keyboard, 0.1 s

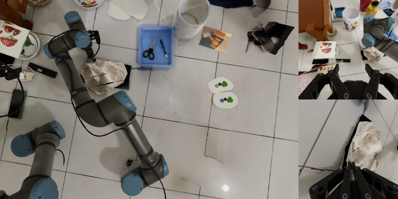R -339 1273 367, 15 89 -43, 28 -46 -84, 9. L -610 920 233, 14 88 45, 95 2 -31, 87. Camera 1342, 0 100 9, 100 0 0

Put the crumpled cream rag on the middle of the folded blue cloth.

R> d1 s1 x9
